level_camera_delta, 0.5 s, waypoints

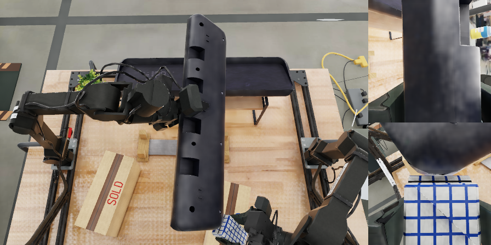R 96 734 43, -83 48 27, 43 28 86, 54. L 33 644 323, 82 50 28, 54 -84 -9, 55. Camera 1015, 0 91 41, 100 0 0

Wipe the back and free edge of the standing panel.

R497505504509492499486 L500500500500500500485
